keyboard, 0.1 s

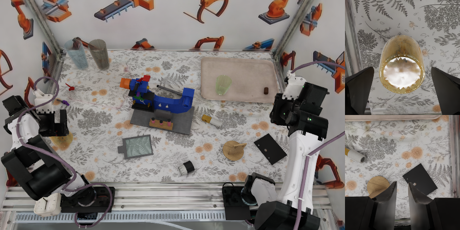R 377 722 413, 5 71 71, 100 0 -8, 17. L -453 870 411, 1 86 50, 100 -2 2, 90. Camera 954, 2 87 49, 100 -2 0

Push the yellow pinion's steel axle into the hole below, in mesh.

R> x1 L> x1
